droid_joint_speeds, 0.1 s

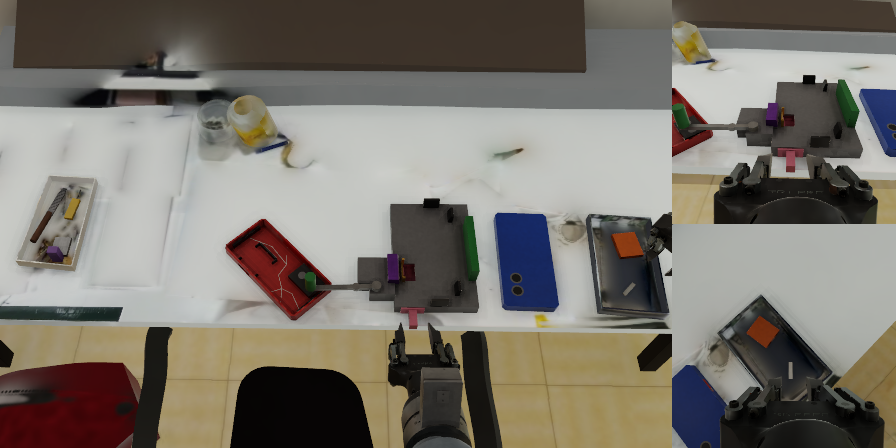R joints 11 33 -47 74 151 -24 68, 597 -440 116, 26 -10 -96, -72 -69 -12, 26. L joints 25 -83 49 -89 -66 6 -79, 525 -96 54, 85 1 -53, 1 -100 -1, 39. Camera 113 15 965, 54 0 -84, 1 -100 0

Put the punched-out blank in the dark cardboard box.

[-0.01, 0.00, 0.00, 0.00, 0.00, 0.00, 0.00, 0.74, 0.20, -0.03, -0.25, -0.21, 0.14, 0.30, -0.11, 0.61]
